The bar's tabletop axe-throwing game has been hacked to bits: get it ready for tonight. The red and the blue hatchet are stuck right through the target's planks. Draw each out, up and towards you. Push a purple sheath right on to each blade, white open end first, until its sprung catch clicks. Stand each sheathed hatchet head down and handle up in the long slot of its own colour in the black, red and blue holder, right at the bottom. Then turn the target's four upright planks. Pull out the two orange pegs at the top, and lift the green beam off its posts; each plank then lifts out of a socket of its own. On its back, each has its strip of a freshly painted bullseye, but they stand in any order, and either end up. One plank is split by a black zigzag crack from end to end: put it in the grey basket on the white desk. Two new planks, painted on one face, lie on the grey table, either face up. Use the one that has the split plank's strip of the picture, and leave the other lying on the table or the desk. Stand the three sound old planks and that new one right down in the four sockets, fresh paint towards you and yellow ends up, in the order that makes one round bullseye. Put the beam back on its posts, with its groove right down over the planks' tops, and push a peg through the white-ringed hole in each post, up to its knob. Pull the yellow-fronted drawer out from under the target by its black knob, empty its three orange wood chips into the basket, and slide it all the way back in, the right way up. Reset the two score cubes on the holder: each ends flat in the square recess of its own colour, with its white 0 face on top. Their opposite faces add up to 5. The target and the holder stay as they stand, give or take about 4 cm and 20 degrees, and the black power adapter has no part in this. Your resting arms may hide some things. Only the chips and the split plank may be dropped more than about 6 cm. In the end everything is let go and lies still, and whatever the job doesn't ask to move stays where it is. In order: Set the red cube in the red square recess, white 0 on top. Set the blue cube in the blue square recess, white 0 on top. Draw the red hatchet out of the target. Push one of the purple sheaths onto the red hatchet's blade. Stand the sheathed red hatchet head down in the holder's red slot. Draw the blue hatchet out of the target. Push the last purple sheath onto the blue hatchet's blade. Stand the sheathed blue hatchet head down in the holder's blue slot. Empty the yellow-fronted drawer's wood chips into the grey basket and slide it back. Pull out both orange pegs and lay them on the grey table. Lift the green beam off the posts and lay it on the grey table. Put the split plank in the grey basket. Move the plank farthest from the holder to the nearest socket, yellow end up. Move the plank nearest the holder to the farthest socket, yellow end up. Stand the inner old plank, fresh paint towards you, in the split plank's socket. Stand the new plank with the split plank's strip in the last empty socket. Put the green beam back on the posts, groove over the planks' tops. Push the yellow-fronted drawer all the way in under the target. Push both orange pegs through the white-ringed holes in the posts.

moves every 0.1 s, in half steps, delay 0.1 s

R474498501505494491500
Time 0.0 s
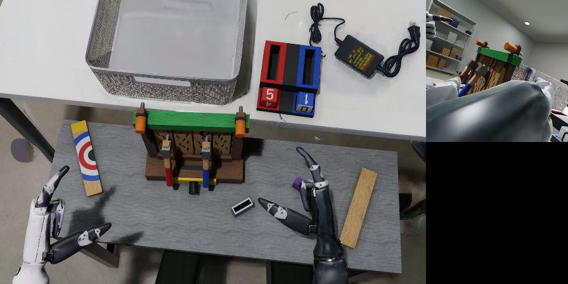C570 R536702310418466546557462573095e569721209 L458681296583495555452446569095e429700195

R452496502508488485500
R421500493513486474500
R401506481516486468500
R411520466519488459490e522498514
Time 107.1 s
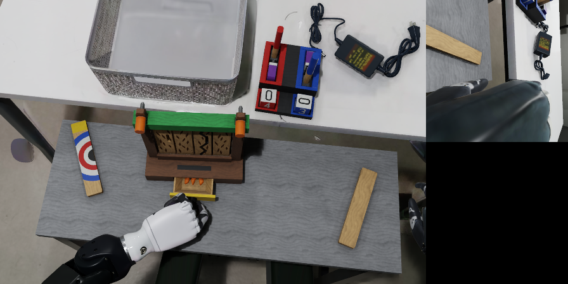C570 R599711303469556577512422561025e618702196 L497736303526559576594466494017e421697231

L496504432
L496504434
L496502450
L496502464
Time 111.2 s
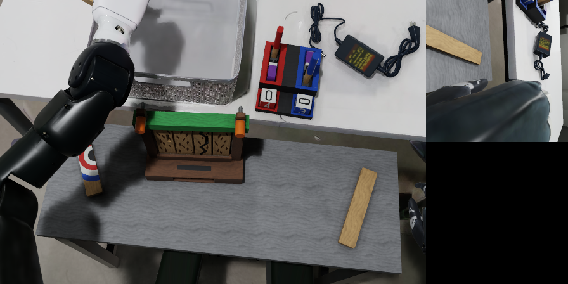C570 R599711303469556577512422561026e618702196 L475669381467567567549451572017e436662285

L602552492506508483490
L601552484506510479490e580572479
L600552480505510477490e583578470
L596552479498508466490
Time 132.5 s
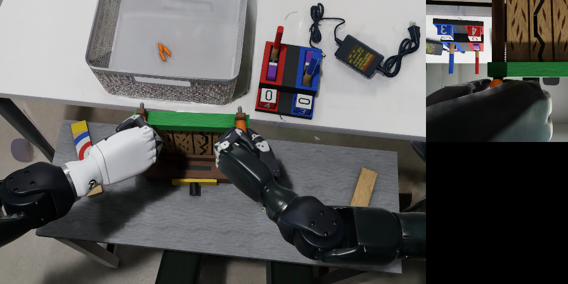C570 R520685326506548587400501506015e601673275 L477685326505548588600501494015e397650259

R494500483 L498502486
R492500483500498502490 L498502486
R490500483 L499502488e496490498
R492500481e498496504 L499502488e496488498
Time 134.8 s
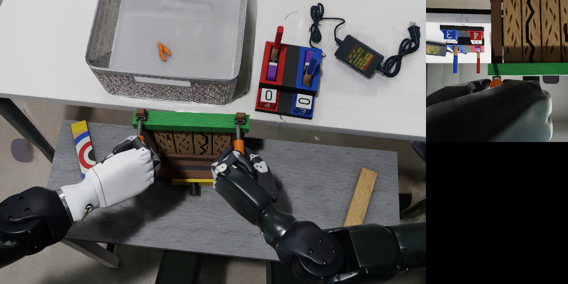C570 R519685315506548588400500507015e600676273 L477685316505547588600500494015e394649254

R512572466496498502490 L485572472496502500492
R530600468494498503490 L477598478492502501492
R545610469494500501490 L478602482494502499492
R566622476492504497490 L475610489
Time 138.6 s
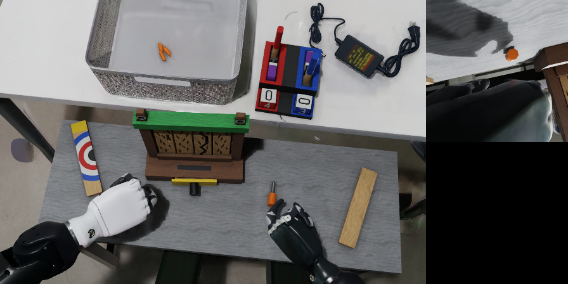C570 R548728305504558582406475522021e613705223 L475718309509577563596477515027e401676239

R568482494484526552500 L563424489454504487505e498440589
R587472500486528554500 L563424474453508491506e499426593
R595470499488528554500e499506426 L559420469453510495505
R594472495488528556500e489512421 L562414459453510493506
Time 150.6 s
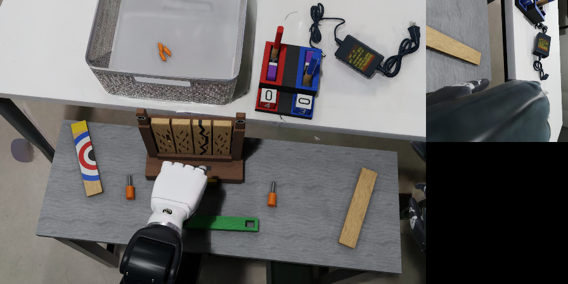C570 R599711303468555577512422561022e600713194 L501706308510596526523472593038e465709233

L491426545527490507496
L491434547523490509500
L494442549520492514500
L498448549518494514500
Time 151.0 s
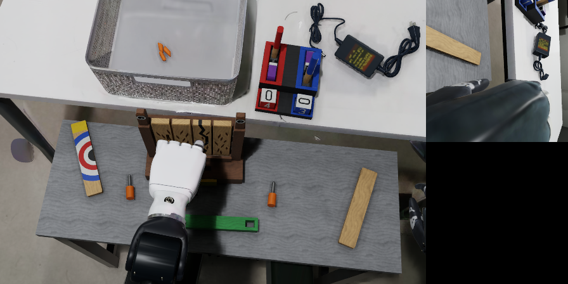C570 R599711303468555577512422561022e600713194 L499693317502591542519458589037e470707239

L502458548512492515500
L503470544506492515500e539480542
L504478534502494514500
L502486530497492512500
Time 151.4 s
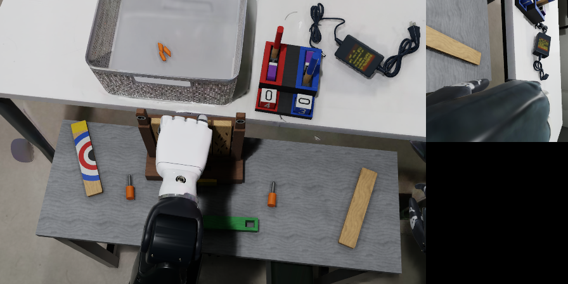C570 R599711303468555577512422561022e600713194 L501687325493587548519454587037e474704247

L499492526495492513500
L499494522495494513500
L496496519495494511500
L496498515495494509500e533490506
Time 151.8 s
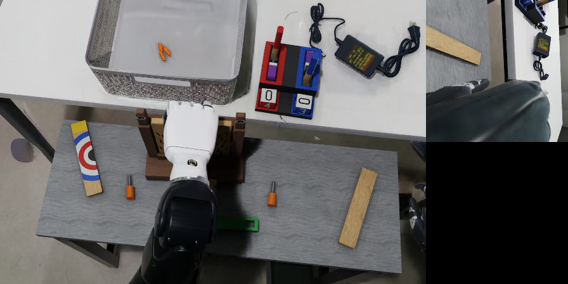C570 R599711303468555577512422561022e600713194 L501685329485588546518457588037e478701252

L497504512495494509500e534494498
L499510510495494505500
L497514510497494506500
L495510507497494506500
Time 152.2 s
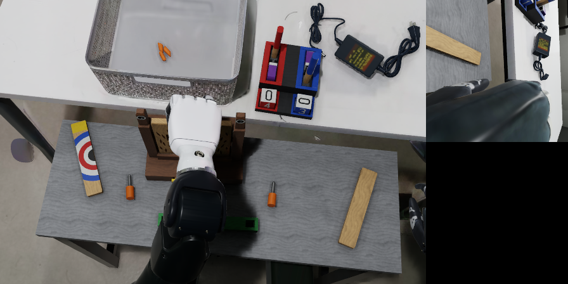C570 R599711303468555577512422561022e600713194 L501687332480588543517459590037e481700253

L496506502
L496502500
L494502501
L494504501
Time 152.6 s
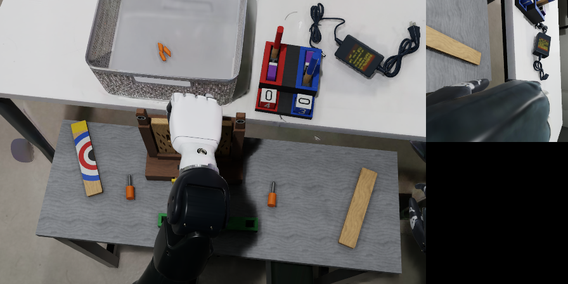C570 R599711303468555577512422561022e600713194 L501687332479588543517460590037e482700253

L494504499
L496502498
hold
hold
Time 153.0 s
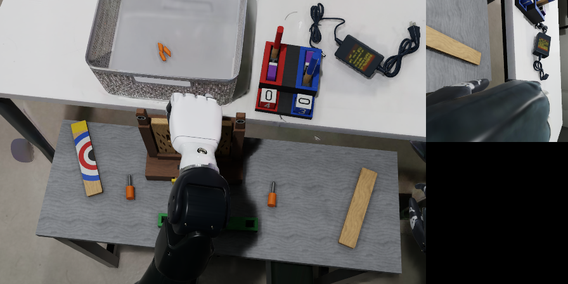C570 R599711303468555577512422561022e600713194 L501687332478588542516460590037e482700252

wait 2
L500510500
L500518500
L502520498
L500522496
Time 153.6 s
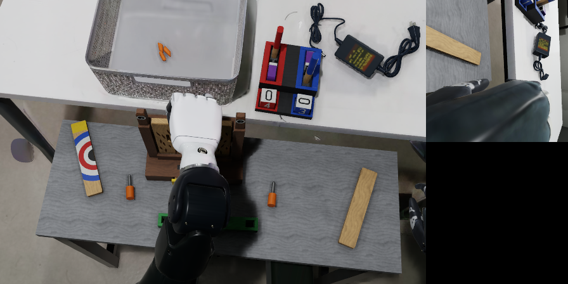C570 R599711303468555577512422561022e600713194 L501689332477588542516461590037e482700252

L502518498
L500518498
L500518500
L500514500
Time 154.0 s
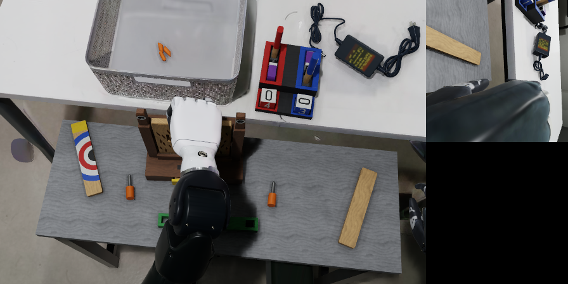C570 R599711303468555577512422561022e600713194 L501692332478588542516461590037e482701250

L500508498
hold
L500502500500500500467
L500500500500500500467
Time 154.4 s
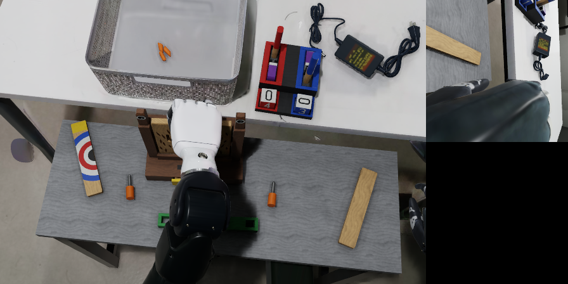C570 R599711303468555577512422561022e600713194 L501693332477588542516461591013e482702249

L500500500500500500494
L500500500500500500494
L500500500500500500494
hold
L502476500502500498494
L504450500
L502448502
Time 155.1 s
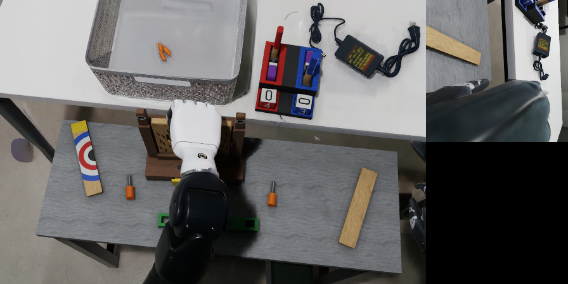C570 R599711303468555577512422561022e600713194 L501690331478588541516462591013e482701250

L505452505
L502474480
L499486458
L488498447499502506494
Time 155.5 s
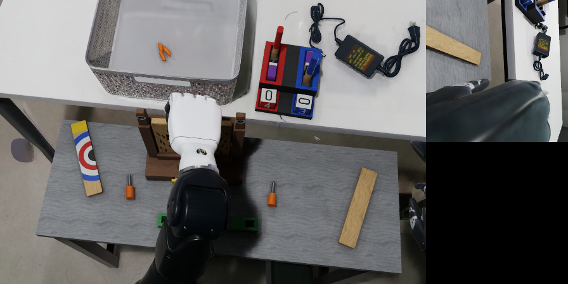C570 R599711303468555577512422561022e600713194 L501683329478587544516459590013e485700251

L475510444495500513494
L445506460497494523494
L419504477500492530494
L406486489505488526494
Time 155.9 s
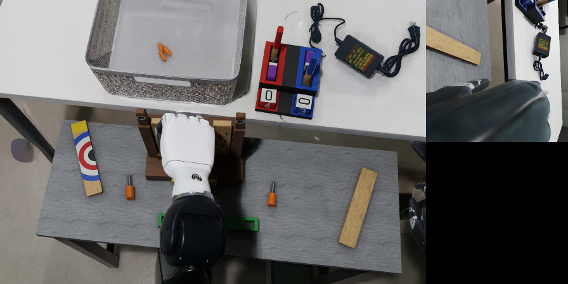C570 R599711303468555577512422561022e600713194 L493683321465583543521462590013e487702245

L398470492511482521494
L405456493515480510494
L411448494518480502494
L417430498528482495494
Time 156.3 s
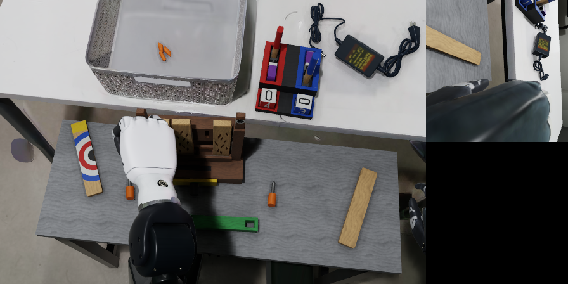C570 R599711303468555577512422561022e600713194 L474676319453576545513455589013e480703247

L424416503535484490494
L448402516542490481494
L469392528545498475494e465476559
L499402544537510475494e473470564
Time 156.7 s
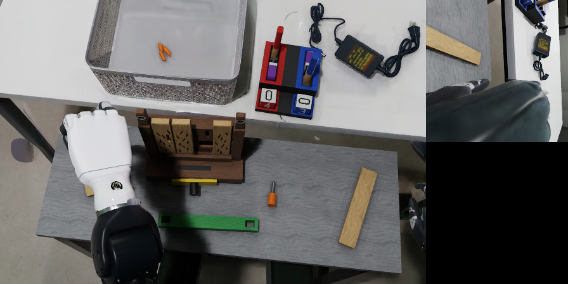C570 R599711303468555577512422561022e600713194 L463660322459569560499434575013e475701253

L518414554530516482494
L539434562518520486494
L552450566511522489494
L559464570503524494494
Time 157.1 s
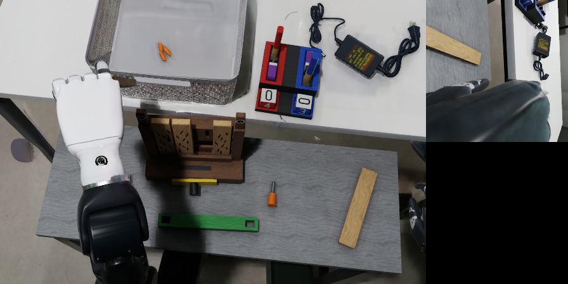C570 R599711303468555577512422561022e600713194 L470647333476563574500424565013e474695263

L563476569498524496494
L563490571492522499494
L565502571488522501494
L563520575481522506494
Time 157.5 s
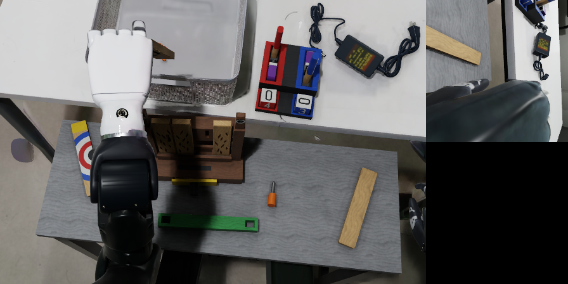C570 R599711303468555577512422561022e600713194 L484647347489568572510428569013e475688271

L561532577475520509494e491456545
L550554579467516514494e485454546
L536566580464514518494
L511576573464508516494
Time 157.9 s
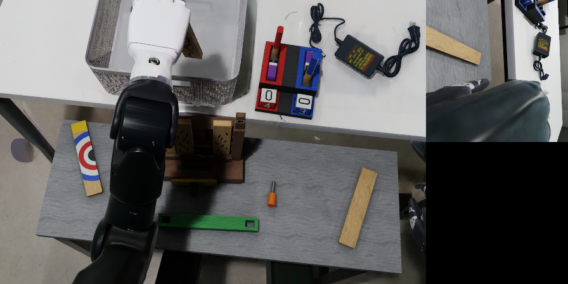C570 R599711303468555577512422561022e600713194 L494659362491582556524447581013e474681279

L490578566464502516494
L470566554467498514494
L457548545471496511494
L460518533485494506494e471460528
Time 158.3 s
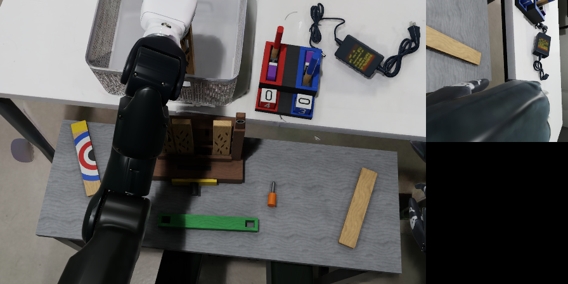C570 R599711303468555577512422561022e600713194 L490675373482592534528471592013e471673285

L471498524492494501494e474470521
L481490512
L495490507
L502494502
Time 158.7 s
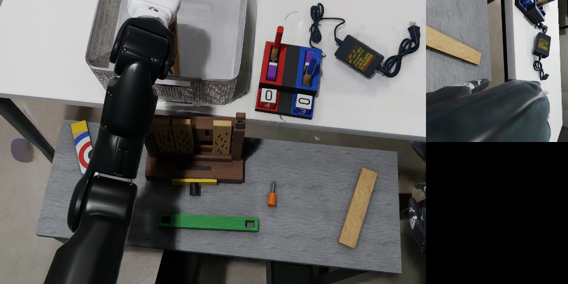C570 R599711303468555577512422561022e600713194 L486675375480593530525475593013e468669288

L502494502
L502496502
L502494502
L500496502
hold
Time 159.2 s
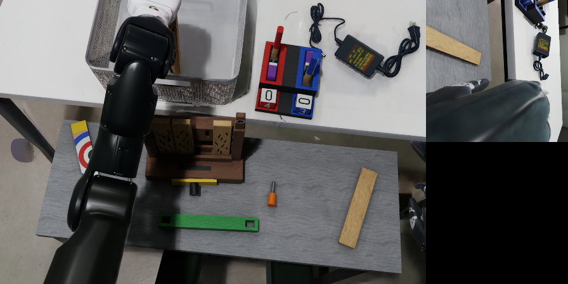C570 R599711303468555577512422561022e600713194 L486674376481593531525475593013e468669288

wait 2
L500500498500500500528
L500502498500500500528
L498504498500500500514
L498504498500500500505
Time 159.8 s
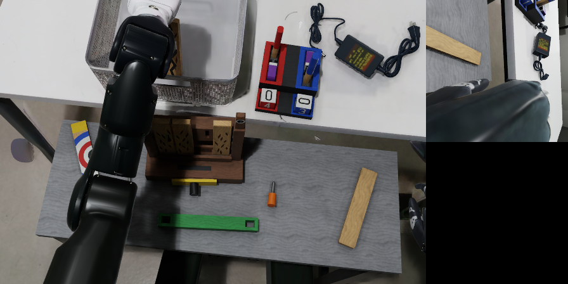C570 R599711303468555577512422561022e600713194 L486674376481593531525474593028e468668288

L505480491
L510456485
L507482473490504483500
L504512465482508464500
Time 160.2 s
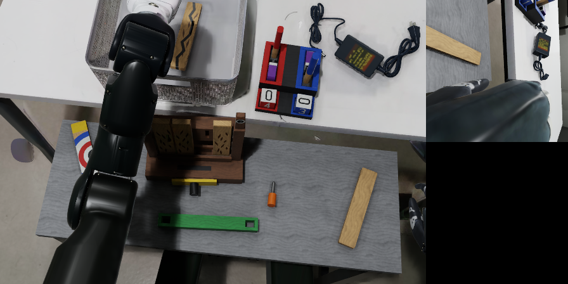C570 R599711303468555577512422561022e600713194 L489669373486594530526474593028e467668288

L483538458476508452500e454526485
L468552453472508447500e437536479
L452542451474506451500
L455528447476506450500
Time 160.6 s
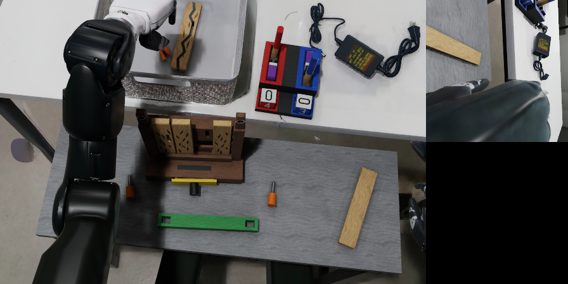C570 R599711303468555577512422561022e600713194 L487674364525596513526480594028e459672286

L462512438480510450500
L466504432480512448500e407530463
L458502430480510452500
L454506431481508458500
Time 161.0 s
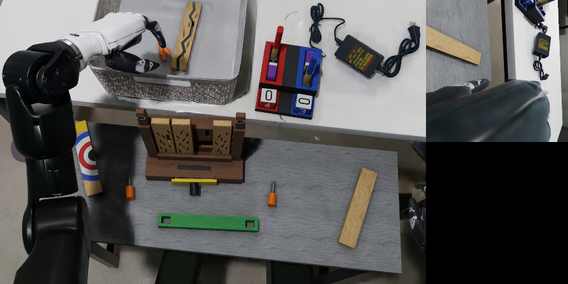C570 R599711303468555577512422561022e600713194 L482671352560580497529481594028e448677280

L468504435481508456496e440532451
L477508440481506458500e456536451
L480514450481500460500
L487518457483498458500
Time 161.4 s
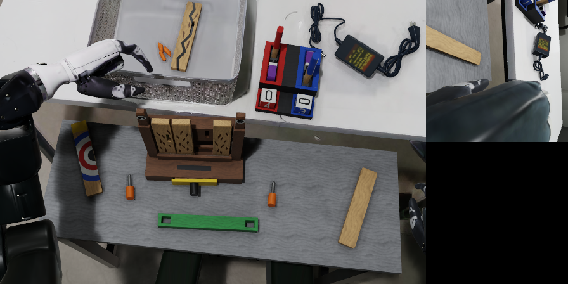C570 R599711303468555577512422561022e600713194 L479669340582556485529482594028e438683272

L490522465481496460500
L493530473479494462500e484538446
L491532479482492466500e476532446
L486546484479490476500
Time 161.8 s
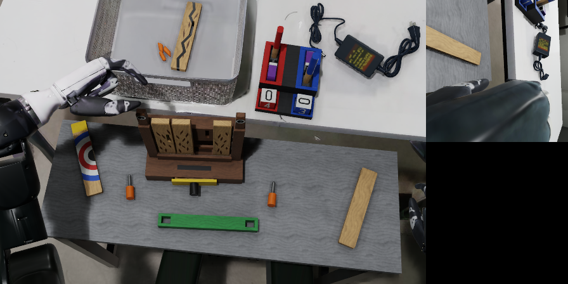C570 R599711303468555577512422561023e600713194 L478671335594528483522484596028e438690264

L486544487481488478500
L493536491483488476500
L493540493483488476500e497526456
L493544495483486476500e493524455
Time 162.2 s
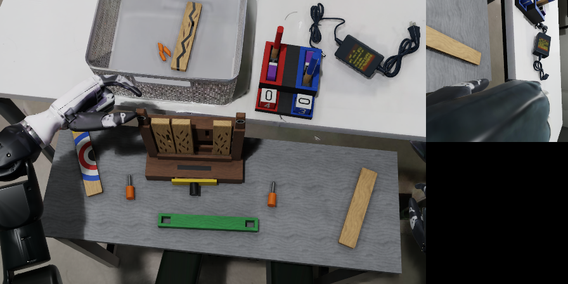C570 R599711303468555577512422561023e600713194 L476676334599509489511491599028e439695257

L497556492484490486500
L501550492487492489500
L505530493493496493500
L504514496
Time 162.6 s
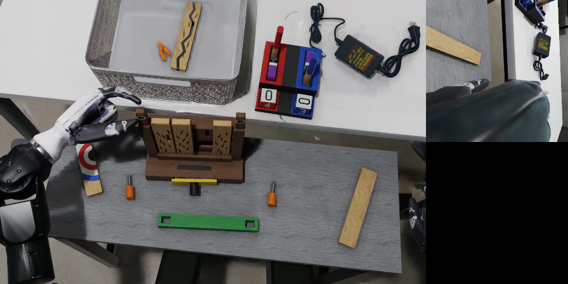C570 R599711303468555577512422561023e600713194 L475684333600501495505499600028e439698252

L502506498
L500502498
L500502498
L502502498
L502502498
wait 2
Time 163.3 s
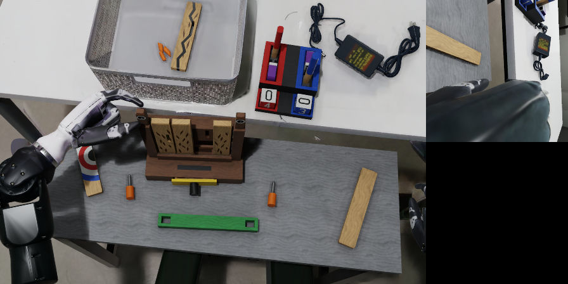C570 R599711303468555577512422561023e600713194 L476684333600501495505499600028e440699251

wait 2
L512512499
L522524497
L520522498
L516522498
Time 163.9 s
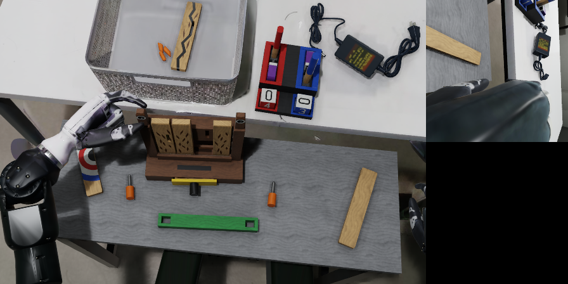C570 R599711303468555577512422561023e600713194 L478686333600499495505498600028e442700250

L514520500
L516520500
L514518498e497502494
L512516499e495502493
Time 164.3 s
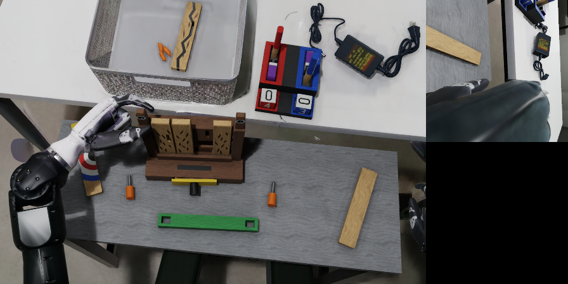C570 R599711303468555577512422561023e600713194 L481689333600500496504498600028e443701249

L510516497
L508514499
L508510499
L502506500
